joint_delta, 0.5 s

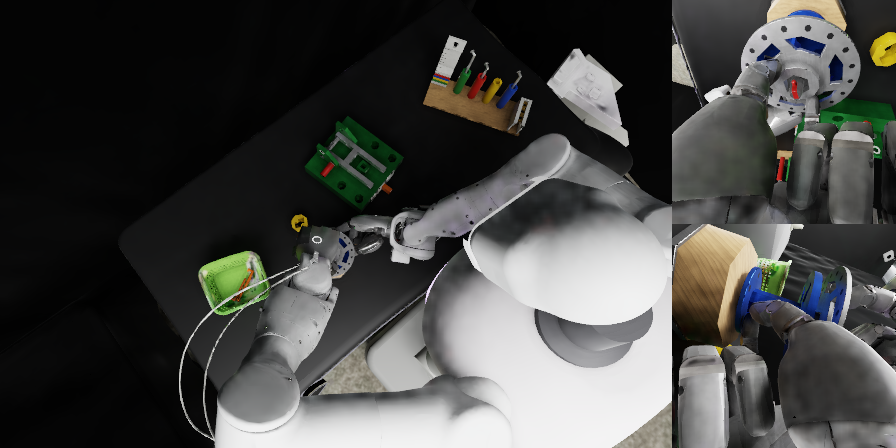R joints 58 -12 -19 73 -34 -37 6, 353 172 62, -8 94 -34, -88 10 47, 0, tips -36 -92 188, -35 -96 188, -22 -78 94, -2 -80 88, 17 -86 79. L joints 123 -50 -70 114 -98 -17 -10, 353 191 133, -3 1 -100, 89 -46 -3, 40, tips -54 72 192, -54 124 193, -27 82 91, -7 83 86, 12 89 76. Camera 222 258 1208, 16 -11 -98, -59 -81 -1

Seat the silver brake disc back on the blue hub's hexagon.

Rt500500500i500500500 L488505502493497493497460t500500500
